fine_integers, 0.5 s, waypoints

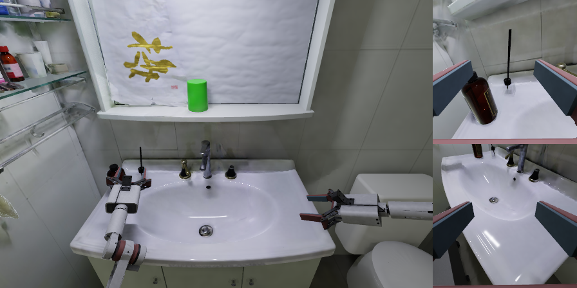R 575 -266 145, 48 74 -47, 84 -54 3, 78. L 718 320 183, 98 18 0, 18 -96 -22, 78. Base. Head 0 30. Camera 109 0 643, 87 2 -50, 1 -100 -1
57470,-26633,14486,-20513,-11531,-12516,7779,71796,32036,18298,-20416,379,-19968,7820,0,0,0,1,5213

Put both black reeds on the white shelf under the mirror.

57464,-26630,14496,-20515,-11520,-12487,7779,71796,32040,18296,-20408,387,-19980,7820,2213,100,-33,1,5206
